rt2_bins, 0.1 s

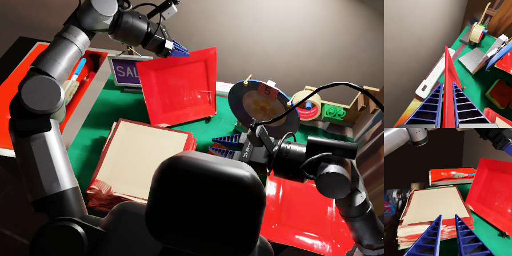R 311 -2 203, 14 98 -17, 99 -14 0, 25. L 576 139 253, 38 -73 -56, -85 -52 11, 19. Camera -76 -40 843, 55 13 -83, 24 -97 0

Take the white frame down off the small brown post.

0 128 128 128 128 128 128 195 129 132 131 123 132 141 202
